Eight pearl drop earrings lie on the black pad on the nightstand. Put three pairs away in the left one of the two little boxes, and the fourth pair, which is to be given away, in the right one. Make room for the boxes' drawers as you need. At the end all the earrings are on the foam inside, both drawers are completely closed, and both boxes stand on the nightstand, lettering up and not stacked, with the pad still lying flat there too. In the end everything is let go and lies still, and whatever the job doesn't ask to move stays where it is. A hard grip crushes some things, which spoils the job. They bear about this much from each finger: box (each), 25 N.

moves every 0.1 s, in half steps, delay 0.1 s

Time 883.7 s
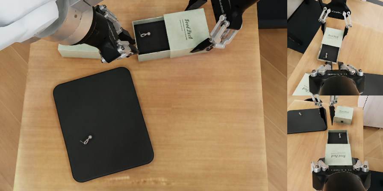C574 R513672323443582491484500599078e578586245 L489662311539590518540501408018e412546236

L462502430498488501500e466464453
L477500451498494501500e494466466
L474502453498494501500
L466506444500488500500
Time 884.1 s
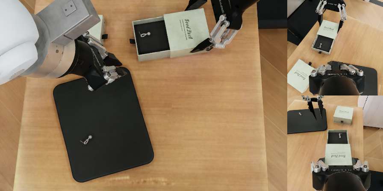C574 R513672323443582491484500599078e578586245 L483662300537591520546501411018e406541228

L463506431500488500500
L478504448497494499500e486478466
L480506451499492498500e490478469
L467512445501490502500
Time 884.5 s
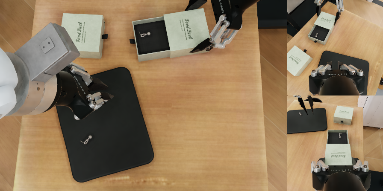C574 R513672323443582491484500599078e578586245 L477663291536590523552500415018e401538222

L467516434498490501500
L477510451497492499500
L482506462499494498500
L483504468500494500500
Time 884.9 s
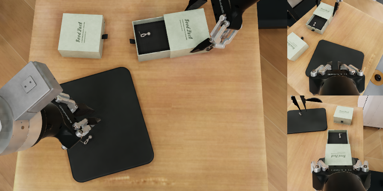C574 R513672323443582491484500599078e578586245 L472665281534591525558500418018e396536216

L485506467500494500500e494490478
L489504474e499490482
L489504478500496500500
L491504485
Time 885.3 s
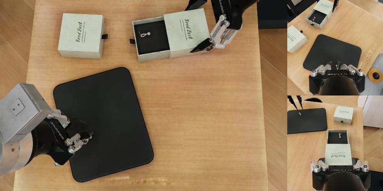C574 R513672323443582491484500599078e578586245 L469666276533591526561501421018e394535212

L492504484
L492502486500498500500
L493502488
L495502489499496498500
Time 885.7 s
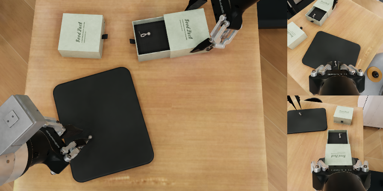C574 R513672323443582491484500599078e578586245 L467667273533591527562501422018e393535210

L498500492
Le505494497
Le507494500
hold
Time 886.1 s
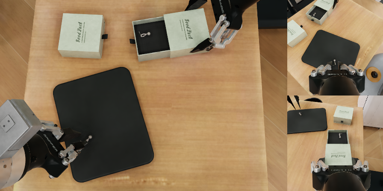C574 R513672323443582491484500599078e578586245 L466667272533590527563500423018e393535209

hold
hold
L505514504
L510526508
L508528509
